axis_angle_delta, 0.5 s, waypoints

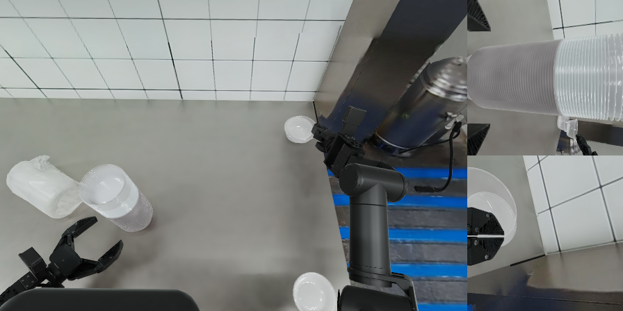R 693 -346 117, 85 10 -52, -2 -97 -22, 4. L 302 259 90, 83 -50 -25, -51 -86 0, 108. Camera 138 -100 793, 52 5 -85, 9 -100 0

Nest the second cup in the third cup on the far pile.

right position: 3.1 0.1 0.1; rotation: 0.25 -0.76 0.60 0.4; gripper: 0.2
left position: 0.0 0.0 0.0; rotation: 0.35 0.75 0.56 0.1
